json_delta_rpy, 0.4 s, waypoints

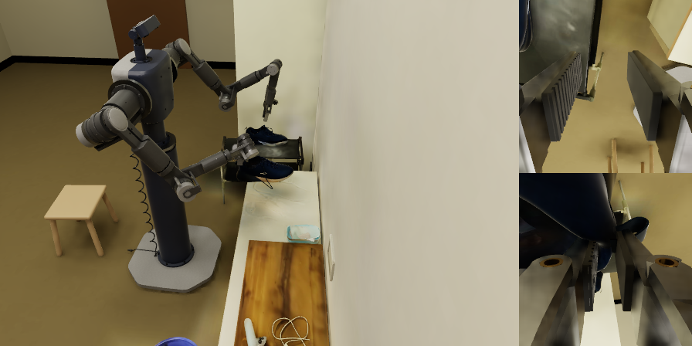R 376 133 202, -18 60 -78, -98 -13 13, 12. L 449 538 250, -19 3 -98, 29 -95 -8, 32. Camera 723 -1500 1331, -12 80 -59, 99 15 0

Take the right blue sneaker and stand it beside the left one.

{"right": {"position": {"x": -2.6, "y": 14.4, "z": 7.9}, "rotation": {"roll": 0.1, "pitch": -0.1, "yaw": -0.6}, "grip": 0.00}, "left": {"position": {"x": 0.2, "y": 0.1, "z": 0.0}, "grip": 0.46}}
